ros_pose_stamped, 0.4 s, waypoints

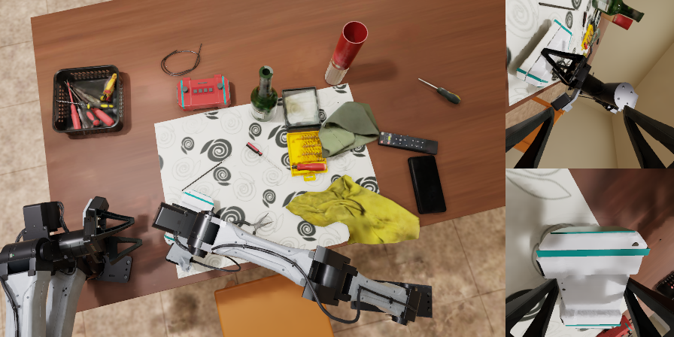R 135 154 44, 9 32 -94, 25 91 34, 89. L 97 256 175, 30 -93 -21, 46 -5 89, 97. Camera 102 -18 946, 22 2 -98, 10 -99 0
right_pose: {position: {x: 0.1352, y: 0.1544, z: 0.0439}, orientation: {x: 0.133, y: 0.976, z: 0.168, w: 0.025}}
right_gripper: {position: 0.0891}
left_pose: {position: {x: 0.0973, y: 0.2562, z: 0.1747}, orientation: {x: 0.722, y: 0.284, z: -0.038, w: 0.629}}
left_gripper: {position: 0.0972}

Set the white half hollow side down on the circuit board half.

right_pose: {position: {x: 0.1352, y: 0.1541, z: 0.0422}, orientation: {x: 0.133, y: 0.977, z: 0.164, w: 0.026}}
right_gripper: {position: 0.0982}
left_pose: {position: {x: 0.0973, y: 0.2562, z: 0.1747}, orientation: {x: 0.722, y: 0.284, z: -0.038, w: 0.630}}
left_gripper: {position: 0.0982}
